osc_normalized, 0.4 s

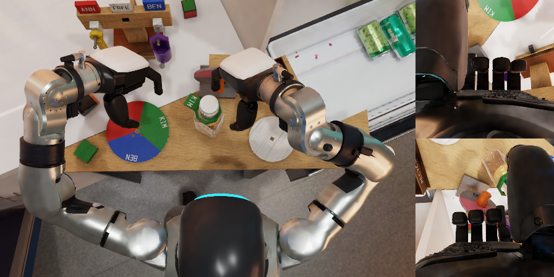R 279 -10 196, -27 59 -76, 91 41 -1, 78, tips -67 52 191, -70 147 197, -56 85 122, -74 95 116, -93 101 109. L 281 155 187, -31 -40 -86, -83 55 5, 72, tips -25 -50 200, -26 -141 207, -29 -83 134, -49 -87 131, -70 -93 128. Camera 81 27 878, 18 0 -98, -1 -100 0

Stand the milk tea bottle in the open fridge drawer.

[-0.003, -0.003, -0.004, 0.005, -0.006, 0.007, -0.51, 0.000, 0.000, 0.000, 0.000, 0.000, 0.000, 0.000, 0.000, 0.000, 0.000, 0.000, 0.000, 0.000, 0.000, 0.000, 0.000, 0.000, 0.000, 0.000, 0.000, 0.000, -0.66, 0.000, 0.000, 0.000, 0.000, 0.000, 0.000, 0.000, 0.000, 0.000, 0.000, 0.000, 0.000, 0.000, 0.000, 0.000]
